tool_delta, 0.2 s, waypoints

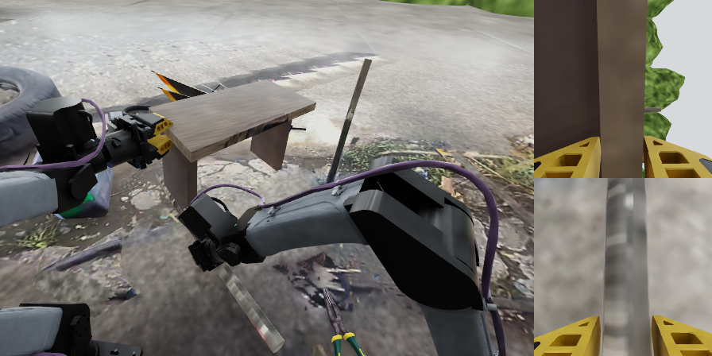R -115 529 357, -37 79 49, 79 -1 62, 28. L -199 287 482, 60 9 80, 3 -100 8, 22. Camera 556, 3 65 76, 100 -4 0

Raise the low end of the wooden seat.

R500500500500500500472 L499506498498499501494
